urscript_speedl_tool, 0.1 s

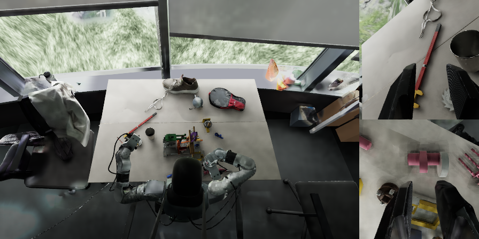R 187 1075 240, 4 100 -6, -90 1 -43, 24. L -233 1000 413, 21 43 88, 78 47 -41, 31. Camera 1154, 2 89 46, 100 -2 0

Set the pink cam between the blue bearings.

speedl(in_tool([0.002, -0.003, -0.001, 0.01, 0.00, 0.02]), a=5) # right
rq_move(180) # right
speedl(in_tool([0.000, 0.000, 0.000, 0.00, 0.00, 0.00]), a=5) # left
rq_move(157) # left
